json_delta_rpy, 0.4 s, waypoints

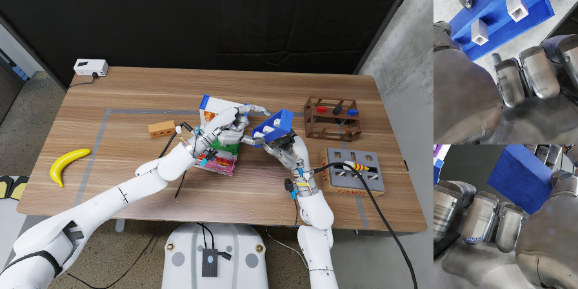R 489 -140 270, 24 95 17, -97 25 0, 53, tips -68 -134 231, -66 -200 232, -28 -145 132, -7 -147 129, 13 -153 122. L 489 -127 309, -23 -96 -18, 96 -25 13, 66, tips -75 131 219, -77 210 220, -33 152 123, -12 153 120, 8 159 113. Camera 157 1 848, 46 0 -89, 1 -100 0

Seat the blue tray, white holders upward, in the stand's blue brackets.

{"right": {"position": {"x": -0.1, "y": 0.2, "z": 0.0}, "grip": 0.41, "thumb": {"thumb_x": 0.0, "thumb_y": 0.1, "thumb_z": 0.0}, "index": {"index_x": 0.0, "index_y": -0.1, "index_z": 0.0}}, "left": {"position": {"x": -3.9, "y": -14.0, "z": 0.0}, "rotation": {"roll": -0.2, "pitch": 0.0, "yaw": -0.1}, "grip": 0.63, "thumb": {"thumb_x": 0.7, "thumb_y": 1.9, "thumb_z": 0.1}, "index": {"index_x": 0.1, "index_y": -0.1, "index_z": 0.0}}}
